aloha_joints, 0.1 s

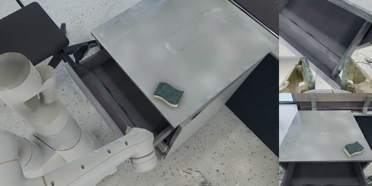R joints -73 10 59 101 20 63 -57, 250 -245 -43, 31 37 -88, 58 -80 -14, 76. Camera 72 -465 947, 26 33 -91, 78 -63 0
[-1.268, 0.174, 1.028, 1.759, 0.341, 1.092, -0.989, 0.45]

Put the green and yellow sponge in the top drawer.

[-1.101, 0.137, 0.965, 1.603, 0.246, 1.254, -0.719, 0.69]
